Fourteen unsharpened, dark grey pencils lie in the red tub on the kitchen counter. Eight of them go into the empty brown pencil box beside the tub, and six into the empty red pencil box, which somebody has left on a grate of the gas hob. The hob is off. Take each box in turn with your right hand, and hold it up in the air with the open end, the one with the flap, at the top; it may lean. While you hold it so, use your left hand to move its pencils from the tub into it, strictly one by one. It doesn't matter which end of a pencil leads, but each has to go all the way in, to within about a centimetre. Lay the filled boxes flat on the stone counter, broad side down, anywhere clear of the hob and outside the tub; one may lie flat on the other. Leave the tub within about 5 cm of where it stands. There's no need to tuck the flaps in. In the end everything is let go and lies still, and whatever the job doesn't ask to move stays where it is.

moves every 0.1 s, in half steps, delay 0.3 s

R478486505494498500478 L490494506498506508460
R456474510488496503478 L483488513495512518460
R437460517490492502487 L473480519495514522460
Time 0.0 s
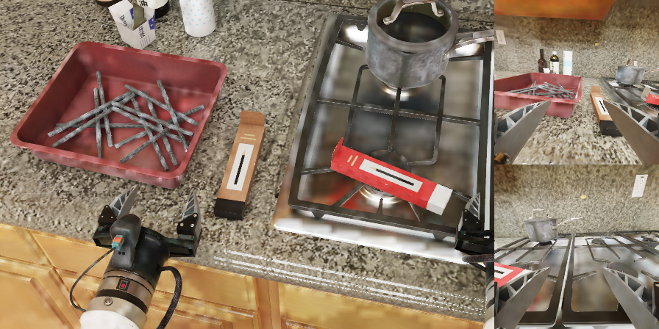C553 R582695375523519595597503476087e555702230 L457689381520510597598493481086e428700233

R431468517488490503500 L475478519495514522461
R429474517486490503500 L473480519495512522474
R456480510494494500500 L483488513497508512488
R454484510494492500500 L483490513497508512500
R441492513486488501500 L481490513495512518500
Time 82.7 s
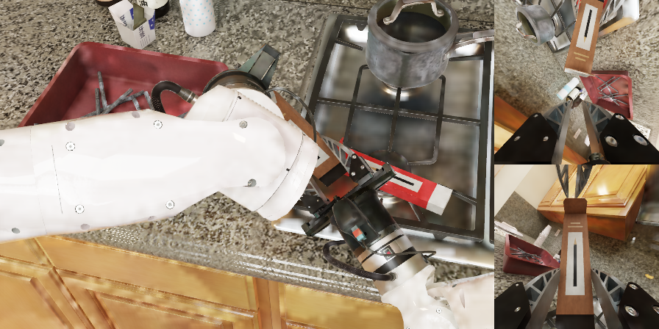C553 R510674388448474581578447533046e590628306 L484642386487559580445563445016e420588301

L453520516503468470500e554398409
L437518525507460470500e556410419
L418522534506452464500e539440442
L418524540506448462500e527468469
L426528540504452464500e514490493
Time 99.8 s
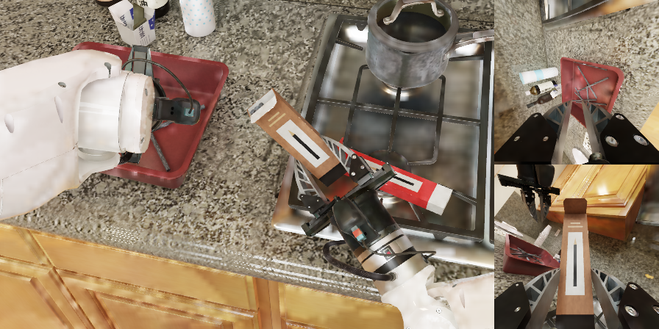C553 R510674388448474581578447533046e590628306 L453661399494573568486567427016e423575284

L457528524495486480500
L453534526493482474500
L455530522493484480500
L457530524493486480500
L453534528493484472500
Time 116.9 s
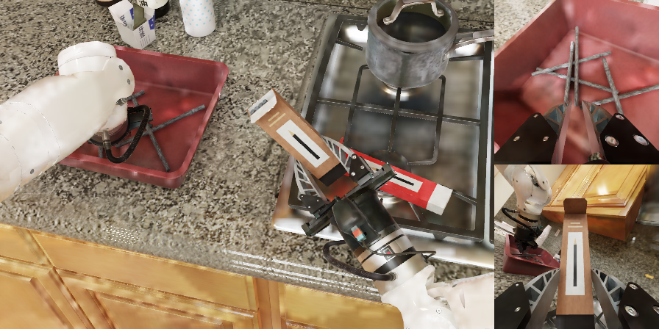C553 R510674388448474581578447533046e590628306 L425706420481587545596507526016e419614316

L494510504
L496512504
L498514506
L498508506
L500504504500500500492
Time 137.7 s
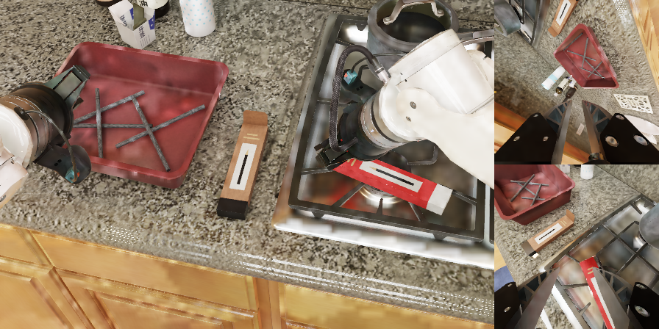C553 R523683392469585543579498561057e594619301 L432641383496561579425550457016e410574252

R550510494498480498500
R548512490498474498500e501472488
R556514495498480498500e500476490
R544514496500486498500
R532516496500488500500
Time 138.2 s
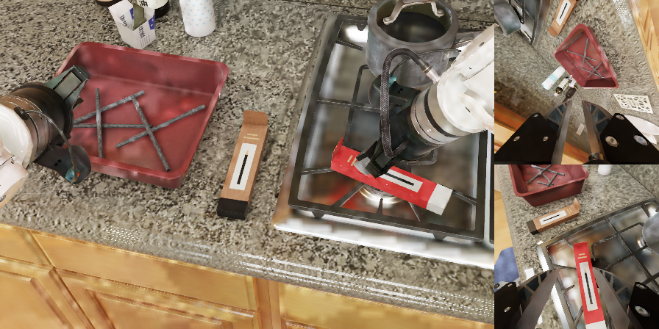C553 R535684389461586533562498578057e598616296 L432641383496561579425550457016e410574252

R526516495498490500500
R522514497498494500500
R518514497498494498500
R512510497
R508512498
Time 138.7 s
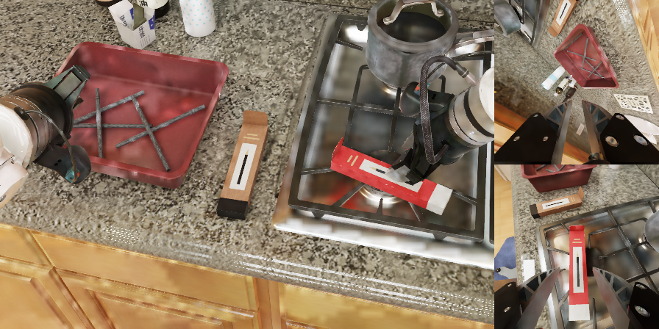C553 R544687388458586528552498585057e599614294 L432641383496561579425550457016e410574252

R506514496
R508518496
R508518498
R504512498
R504506498
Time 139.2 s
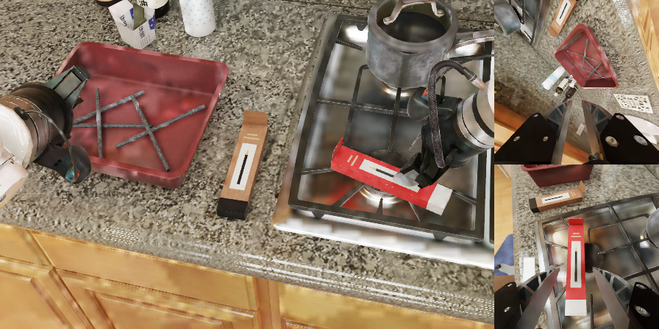C553 R547689387458587527550498586057e599614294 L432641383496561579425550457016e410574252

hold
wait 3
R498512500
R496522500
R492530500
R490526500
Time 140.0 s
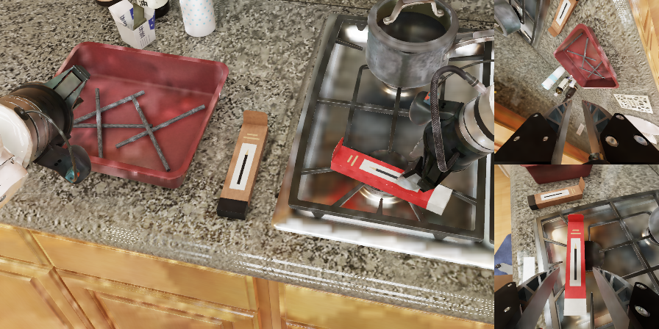C553 R547691387458587527550498586057e599615294 L432641383496561579425550457016e410574252

R492522500
R494512500
R494512500
R494512500
R494516500
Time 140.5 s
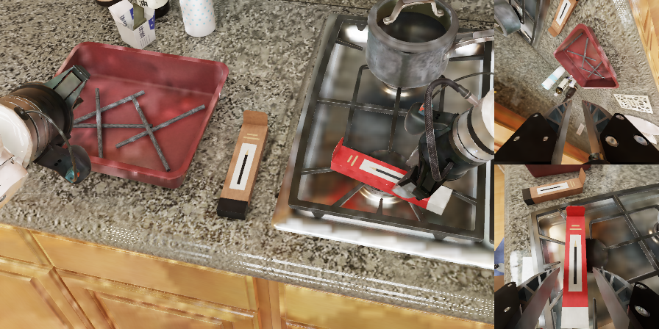C553 R547697388458587527551498586057e599617295 L432641383496561579425550457016e410574252

R494510500
R496508500
R496508500
R496506500500500502467
R496502500500500502467
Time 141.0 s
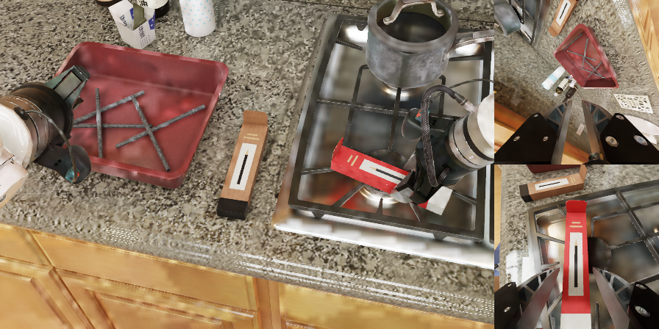C553 R546700388458587526550498586057e599618296 L432641383496561579425550457016e410574252

R498500500500500502479
R500500500500500500487
R500500500498500500487
R498500500498500500487
hold
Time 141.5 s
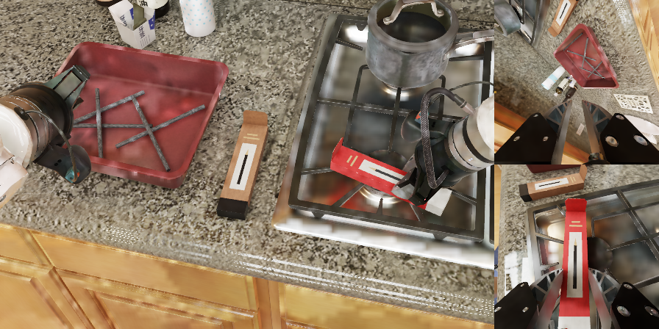C553 R546701388457586527550498586037e599619296 L432641383496561579425550457016e410574252

hold
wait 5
R496488500502500502490 L498508506502492494500
R490474500 L497514512501484488500
R480462503514502505490 L497526516499476482500
R472460505524502509490 L495530518499470480500
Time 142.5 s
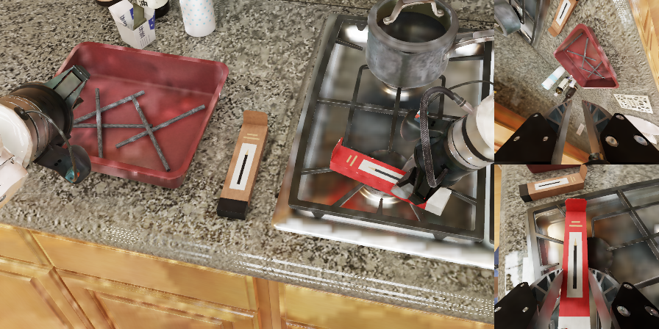C553 R546701388457587526550499586037e599619296 L432641383495561579426551457016e410574253

R466468500531502511490 L493532520499468478500
R462470500535504512490 L495530520501470478500
R460474496537504514490 L493530522501470478500
R460478496535502514490 L495530522501468478500
R458478496535502514490 L495530522501468478500
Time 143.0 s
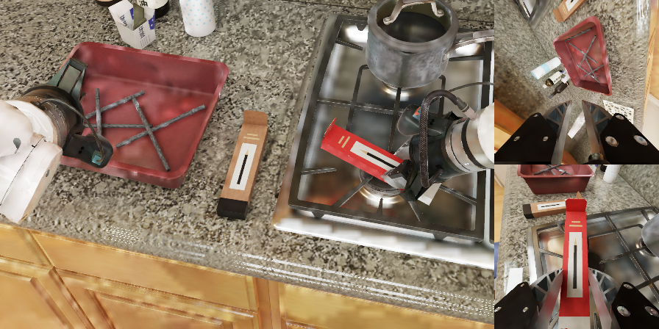C553 R541692390453577543554486583037e605620288 L430647388487562577448562441016e411574262

R460478498537504514490 L497530520501470476500
R458480496537504514490 L495530520501470476500
R458480498535504512490 L495530520501468478500
R460482498535504512490e506534492 L495530520501468478500
R462482498535504514490e502536500 L497532520501470478500
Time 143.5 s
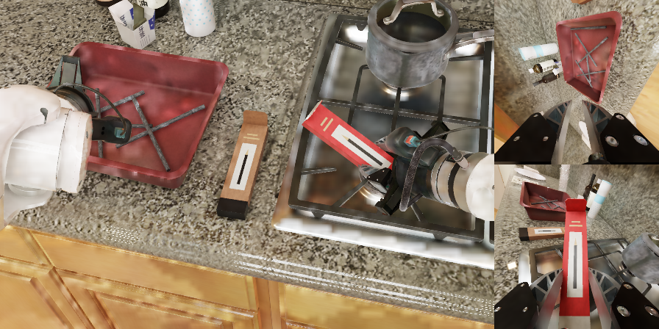C553 R533687391448555566560469574037e611626278 L429654392479565573478570432016e410577273

R462484498535504514490 L495530522501470476500
R460482500537504514490 L495532520501468476500
R460486500535504514490 L495530520501468478500e516512539
R462486500535504512490 L497532518501468478500e524506537
R466486504535506512490 L493528520501468480500
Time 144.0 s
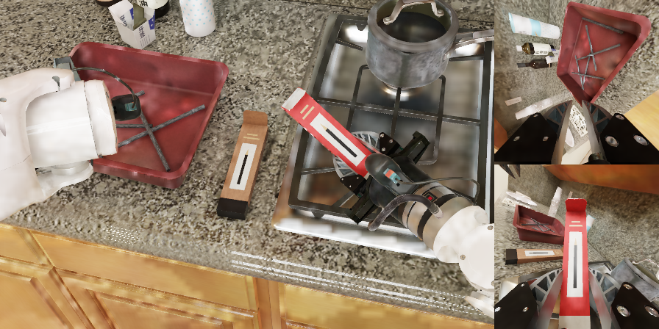C553 R522680392447520582568453555037e611634279 L427663397472570566516571432016e408584286

R466488504533506512490 L491532518501468478500
R474492503527504511490 L495532520501470478500
R480492503522504509490e475542525 L495532518501468478500e525508529
R492496504512502503490e486528509 L497532516501468476500e535498526
L491528518503468480500
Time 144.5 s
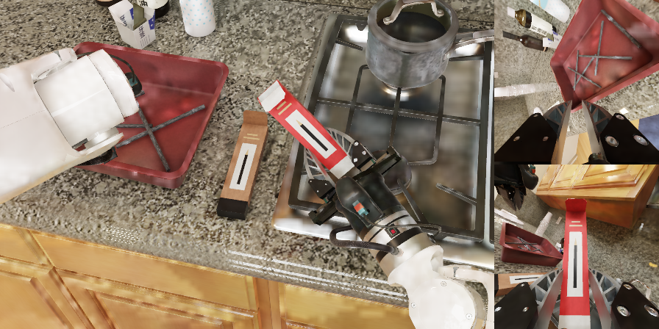C553 R513675393450487586576447537037e605643289 L425671402469576558549565442016e411589295

R504496504 L487534517501468480500
L495534518501470478500
L497530518501468478500e533504524
L497532516501468478500e539502524
L489530519501468480500
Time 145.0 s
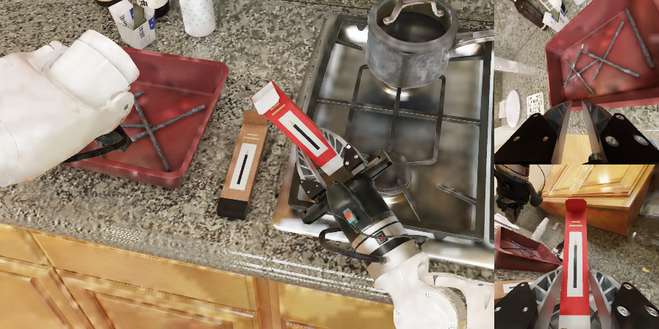C553 R511675393451480585578446532037e602648292 L424680405470582549576552460016e416593302

L487534515501468480500
L493534514501468480500
L497534514501468478500
L497532516503468478500
L497532514503470480500
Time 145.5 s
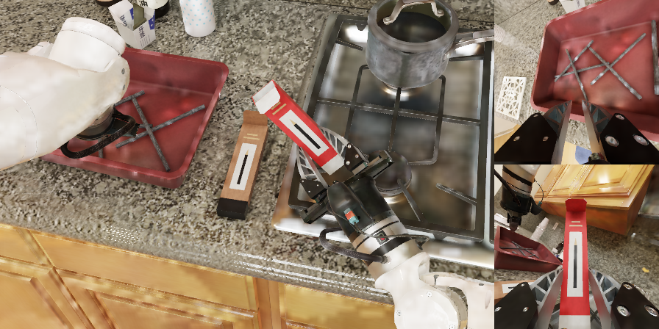C553 R511675393451480585578446532037e602648292 L423689408475588541593534485016e421596308

L500520508501482488500
L500518506500488490500
L502518508500486490500
L500522506500486490500
L502516506502490492500
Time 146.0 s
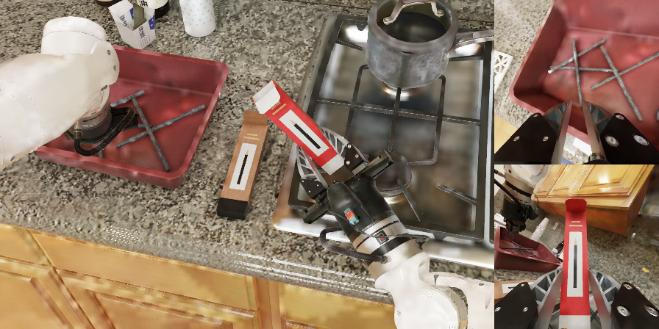C553 R511675393451480585578446532037e602648292 L422696411480591537598519507016e421602312

L500514506502494494500
L498514504500494496500
L500516504e486524505
L502514504500496498500e484524503
L506510500
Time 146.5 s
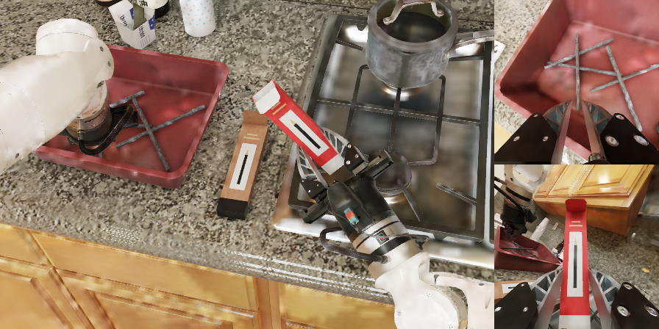C553 R511675393451480585578446532037e602648292 L422700412483592535598511517016e421605314

L506502500
hold
hold
L500512506500500502500
L498522508500500504500
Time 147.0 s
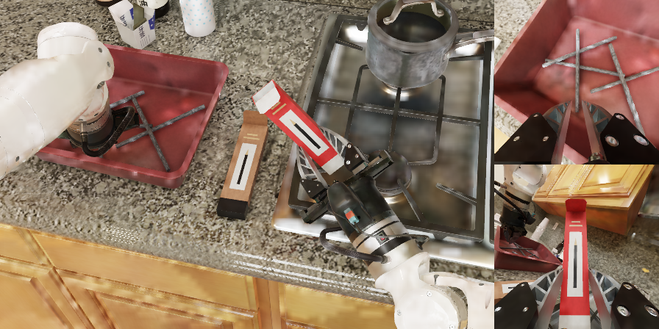C553 R511675393451480585578446532037e602648292 L422703412483592535598510519016e420609315

L500520506
L498516506
L496514508500502502500
L498518506e496526508
L500516506e496526506
L500514504498500500500
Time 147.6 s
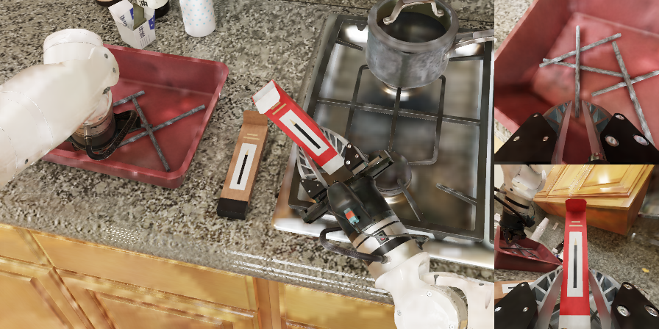C553 R511675393451480585578446532037e602648292 L421706414482592535597512520016e421612316

L498512504
L500512506
L502510504
L504504502500500500492
L504502500500500500492
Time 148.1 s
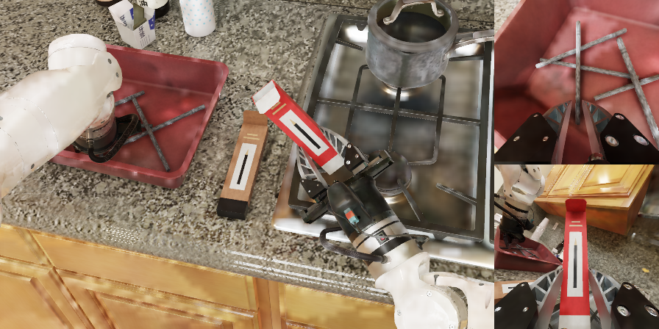C553 R511675393451480585578446532037e602648292 L421709415481592534597513519016e421615317

L504502500500500500489
L504502500500502500491
L504502500500502500493
L504502500500500500495
L504502498500500500495
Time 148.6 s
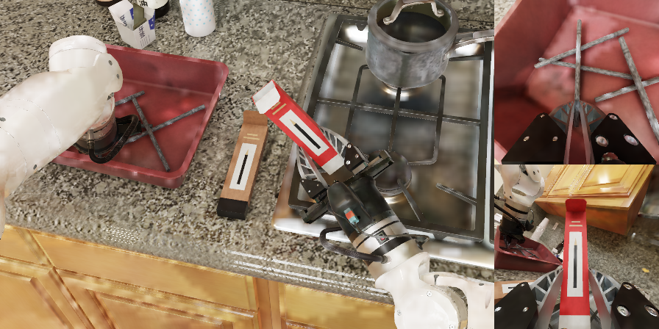C553 R511675393451480585578446532037e602648292 L420710416481592534597513520007e421616318

hold
hold
hold
hold
L500486500
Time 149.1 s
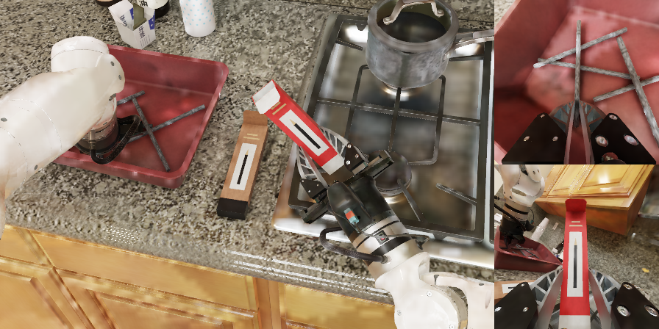C553 R511675393451480585578446532037e602648292 L421710416481592535597513519006e421616318

L502472498
L504448500500504504494
L508434500500510508494
L512432499501520516494
L514436497499526524494
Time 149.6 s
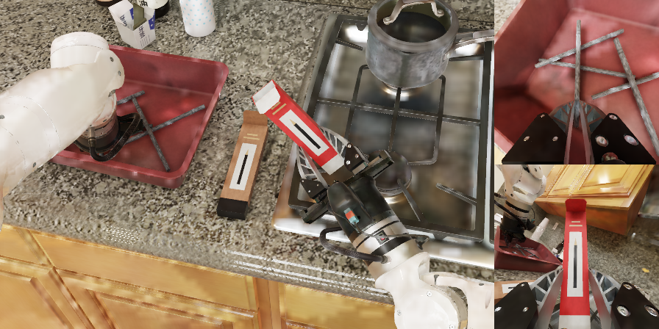C553 R511675393451480585578446532037e602648292 L422708415481592534597514518006e422614317

L516442493497530524494e503470488
L516444493499532524494e501468486
L520446493499530524494
L520446493499530526494
L522446493499530524494
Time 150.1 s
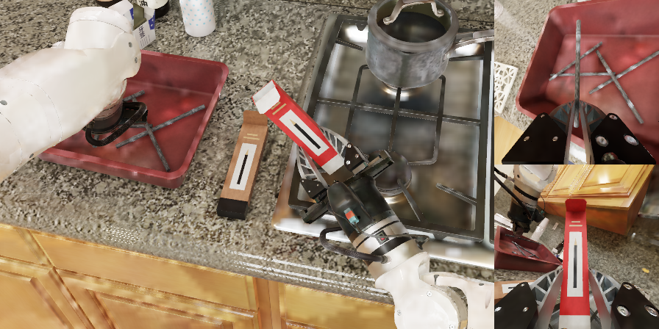C553 R511675393451480585578446532037e602648292 L424693414473589538595530498006e423606314

L520446493497530524494
L524448493497532524494e523454481
L528448493499532524494e529450477
L518444493501530526494
L520448491499530526494
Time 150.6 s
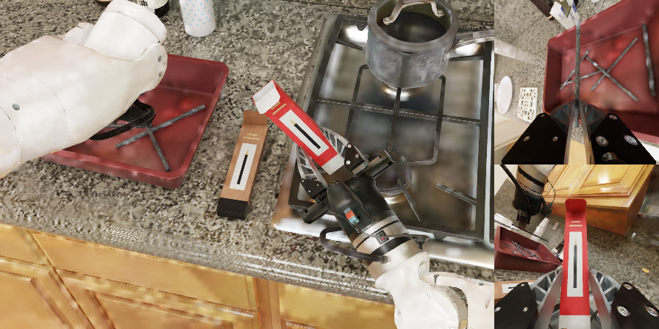C553 R511675393451480585578446532037e602648292 L430680412465583544582549472006e424598310

L526450491497530526494
L530448491499530524494e533454470
L524446491499530524494e534452464
L520446491499530526494
L524448491499530526494
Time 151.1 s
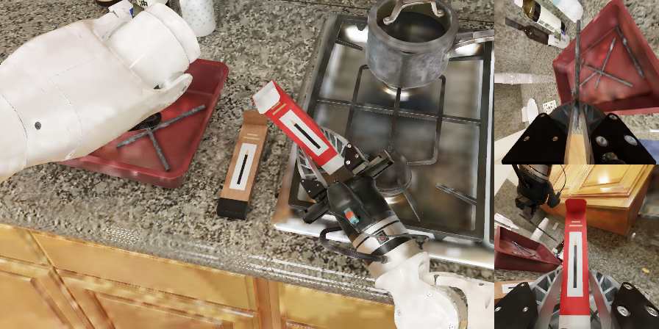C553 R511675393451480585578446532037e602648292 L435669410462576552561563453006e428589306

L528450491499530524494
L528450493499530524494e550454454
L526450493499530524494e559454447
L520446491499530528494
L520448491499530526494
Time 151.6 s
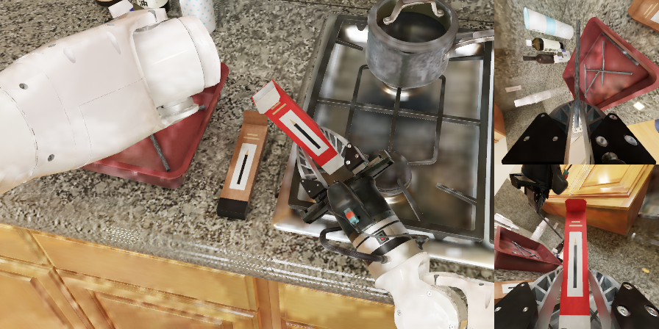C553 R511675393451480585578446532037e602648292 L443656407462568563527573437006e435578296

L527450489499530524494
L527450489499530524494e528476453
L530450491499530526494e526478453
L528450491499530526494
L530452491499530524494
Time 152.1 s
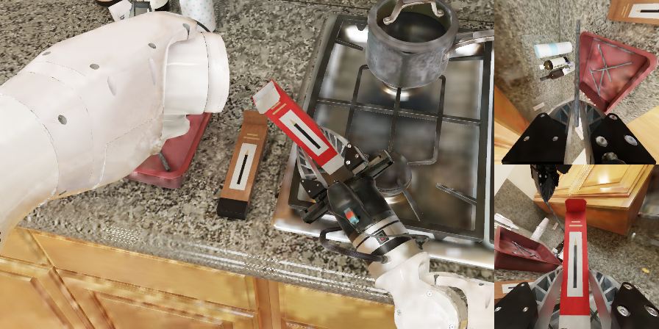C553 R511675393451480585578446532037e602648292 L450645404466561572492574433006e445570285

L531450488499530524494
L531452488499530524494
L533452488501530524494
L533454488499530524494
L535456488499532524494
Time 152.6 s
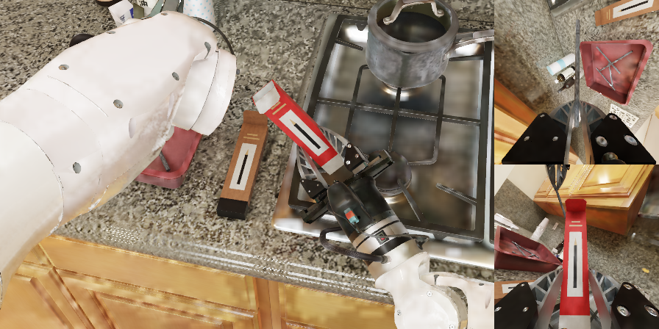C553 R511675393451480585578446532037e602648292 L458635402473557578461568437006e449566275

L537458488501530522494
L537462488499526522494
L532474492501516514494
L522480497502508506494e494500494
L518488497502506504494e492500498
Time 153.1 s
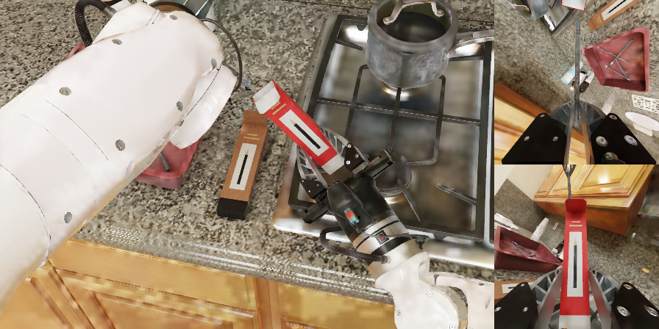C553 R511675393451480585578446532037e602648292 L467625398485553583430554453006e450564266

L514490497
L508492500
L504492500
L504492502
L504492502
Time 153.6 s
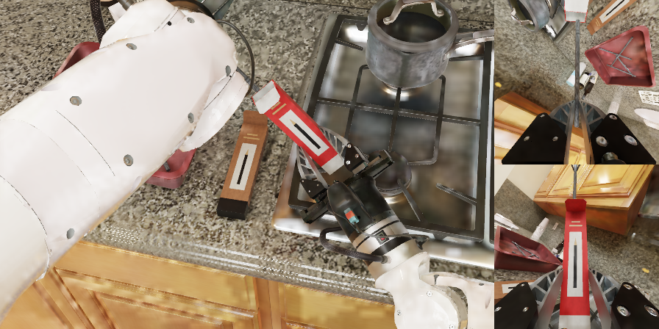C553 R511675393451480585578446532037e602648292 L472622397487553584424550458006e450564264

L502494502
L502492502
L502494502
L502494502
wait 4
L504506500
L508512500
L512524499498500498494
L516532499
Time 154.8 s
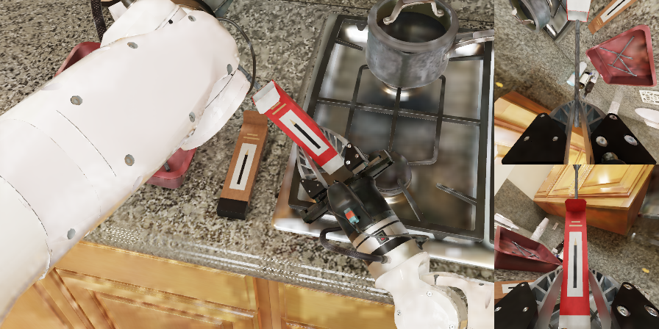C553 R511675393451480585578446532037e602648292 L472621397487552585424550458006e450564264

L526546497
L536558494
L540568492
L540568492
L532556492e509508530
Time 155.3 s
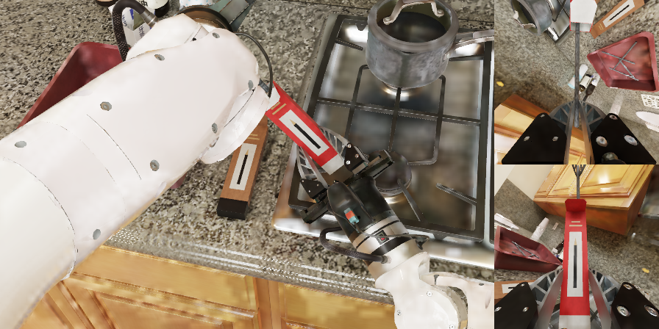C553 R511675393451480585578446532037e602648292 L477627397488552585425551458006e453565267

L530550493e507508530
L526546495
L524544495
L518536495
L514526495
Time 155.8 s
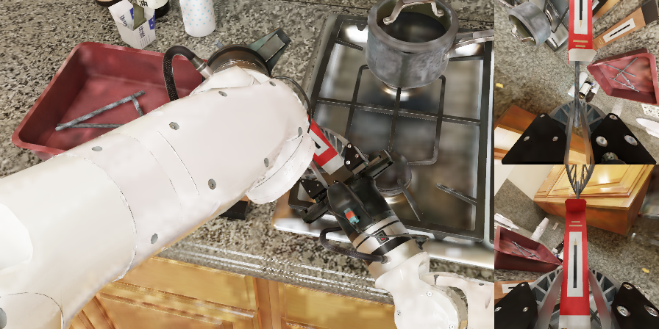C553 R511675393451480585578446532037e602648292 L486640396488552585425551458006e457566273

L510524496
L508520498
L508520498
L508518498
L508516498
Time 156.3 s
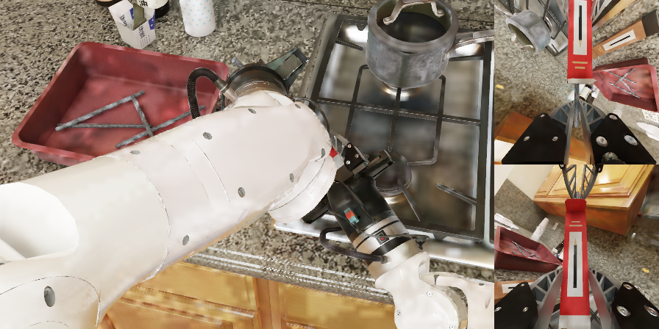C553 R511675393451480585578446532037e602648292 L490646396488552584424551458006e460568276

L508516498
L506512500e493504512
L502506500e490502510
hold
hold
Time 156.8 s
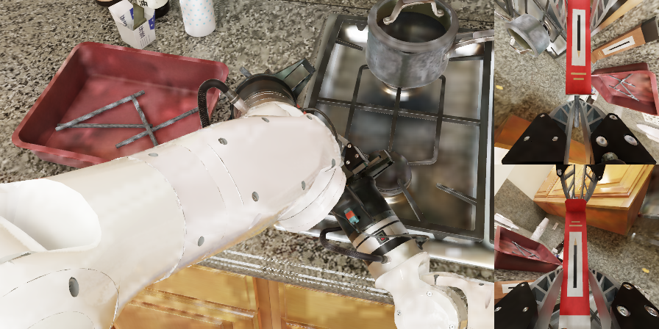C553 R511675393451480585578446532037e602648292 L492649395488552584424550458006e462569278

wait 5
L500500500500500500514
L500500500500500500511
L500500500500500500508
hold
hold
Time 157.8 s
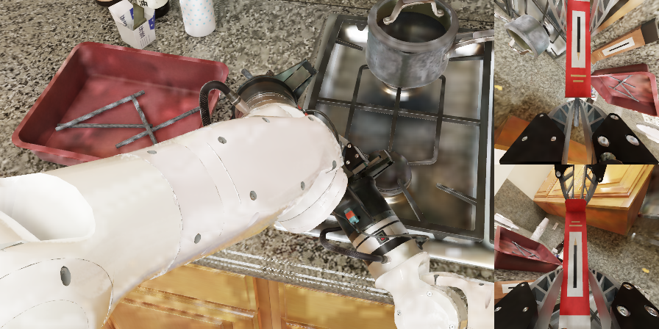C553 R511675393451480585578446532037e602648292 L493650395488553584424550458012e461569280

hold
L490488492500496496500
L479474483502490492500
L467470480503480484500
L465476478503474480500
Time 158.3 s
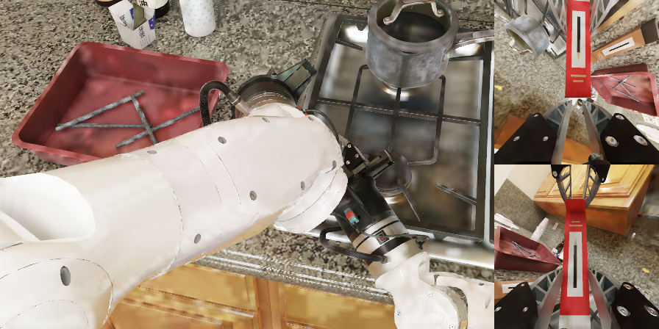C553 R511675393451480585578446532037e602648292 L493650395488553584424550458016e461569280

L461484482503472478500
L461490486503472476500
L457498490503470476500
L460504494503470476500
L460510498503470476500
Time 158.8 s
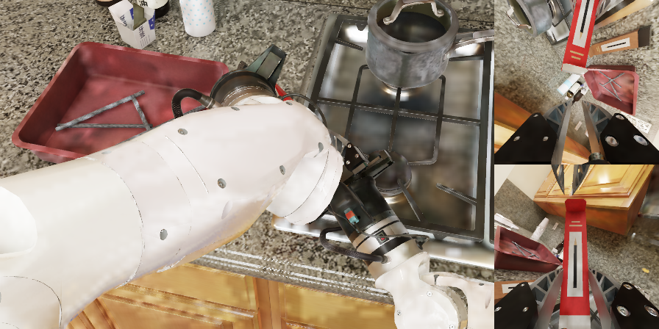C553 R511675393451480585578446532037e602648292 L483644391479553582445563445016e455567276

L460510500503470476500e498502504
L462514502503470476500e506502502
L458510506507470478500
L458518506505470476500
L462524506503470476500e505506514
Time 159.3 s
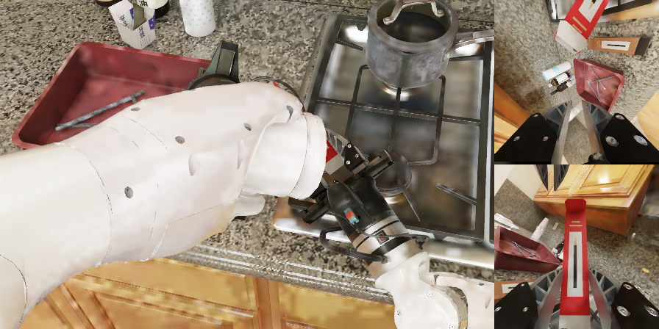C553 R511675393451480585578446532037e602648292 L473646389470558576477573435016e450568279

L466524510503470476500e522504507
L463520514505470478500
L463524514505470478500
L467528512505468478500e527506511
L467528514505468476500e540506506
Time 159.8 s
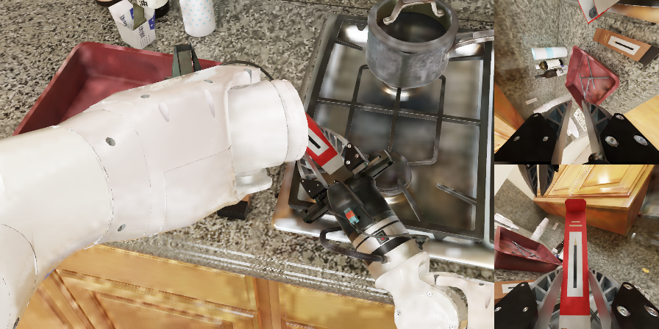C553 R511675393451480585578446532037e602648292 L464651390463562569509576436016e450569282

L467524518505470478500
L467526518505468478500
L473532517505470478500
L475532519505470478500e525516521
L475532517505468476500e525516521
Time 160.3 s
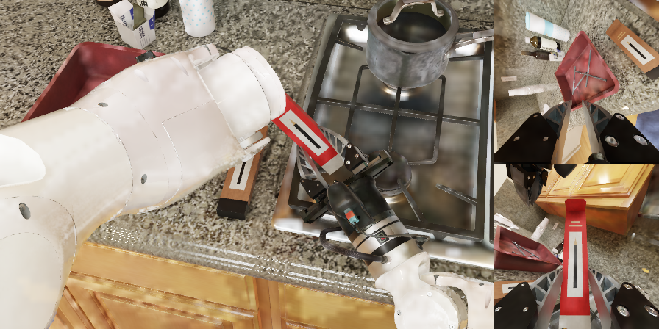C553 R511675393451480585578446532037e602648292 L456658393460569560542572445016e455571286

L477532519505468478500
L477532519505470478500
L483536519505470478500
L481536519505468478500
L483538519505468478500
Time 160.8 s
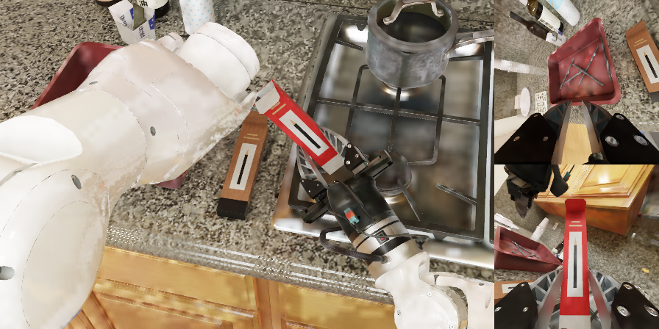C553 R511675393451480585578446532037e602648292 L450669397460577550573559466016e458576293

L485536519505470476500
L489536519505470476500e460528538
L489538519505468476500e394546553
L501542516503468474500
L513546513503470472500
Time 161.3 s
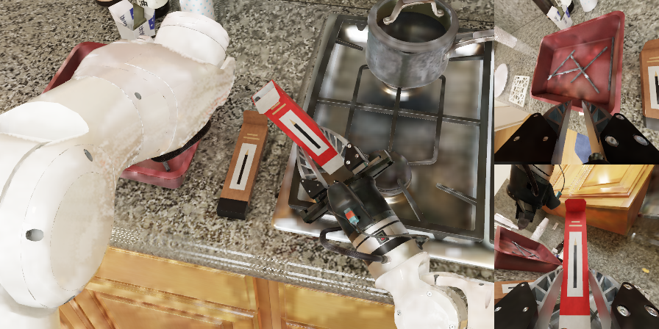C553 R511675393451480585578446532037e602648292 L447679400465584542590542490016e455582302

L521544513505472472500
L515544513503470474500
L515544511503470474500e453576528
L517542511503470474500
L512526505501482484500
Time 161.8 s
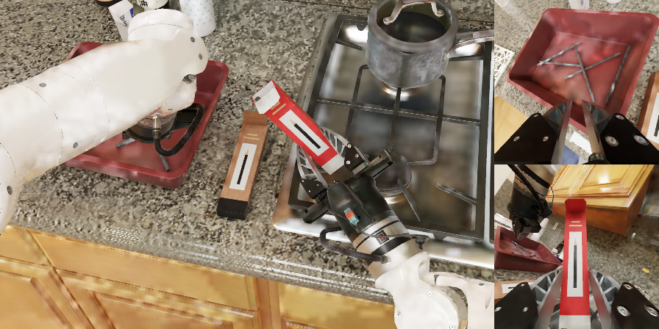C553 R511675393451480585578446532037e602648292 L445688404472589537596524515016e432596312

L510520504502488490500
L508520504502486490500e482540509
L506522504500486490500e480546509
L510518504502490490500
L508510504502494494500
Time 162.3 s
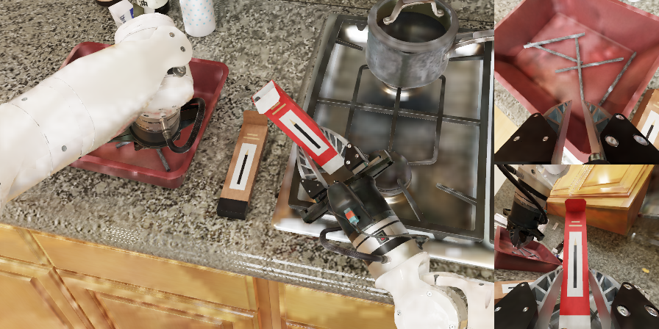C553 R511675393451480585578446532037e602648292 L448697406481592534593506536016e425609317

L506510500
L508512502500496498500e492536506
L510514502e490544506
L510516500500496494500
L506506500
